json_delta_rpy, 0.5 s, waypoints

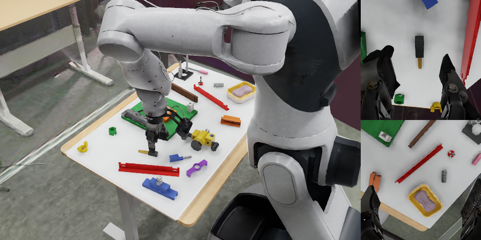R 369 -237 263, 35 24 -91, 57 -82 0, 109. L 335 181 58, 1 0 -100, -29 96 0, 54. Camera -219 846 883, 43 -64 -64, -83 -56 0

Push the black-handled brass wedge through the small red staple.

{"right": {"rotation": {"roll": 0.0, "pitch": -0.1, "yaw": 0.1}}, "left": {"position": {"x": -0.3, "y": -0.1, "z": -7.1}, "rotation": {"roll": -0.4, "pitch": 0.8, "yaw": -0.1}, "grip": 0.33}}
